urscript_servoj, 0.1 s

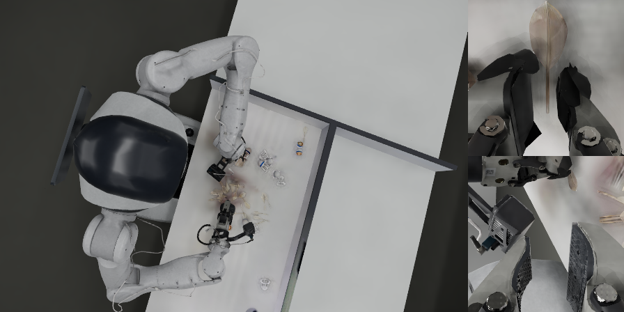R joints -81 -48 67 -102 12 -5 69, 285 -77 119, -5 92 -39, 20 -37 -91, 21. L joints 27 -50 10 -114 51 -29 -65, 230 115 11, -3 -7 -100, -93 37 0, 11. Camera 298 -16 1462, -3 9 -100, 96 27 0
servoj([-1.4163, -0.8366, 1.1749, -1.7812, 0.2064, -0.0871, 1.1977]) # right
rq_move(210) # right
servoj([0.4752, -0.8729, 0.1718, -1.9901, 0.8897, -0.4975, -1.1357]) # left
rq_move(232) # left

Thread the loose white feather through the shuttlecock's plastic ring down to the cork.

rq_move(211) # right
servoj([0.4763, -0.8711, 0.1737, -1.9889, 0.8932, -0.4980, -1.1331]) # left
rq_move(251) # left
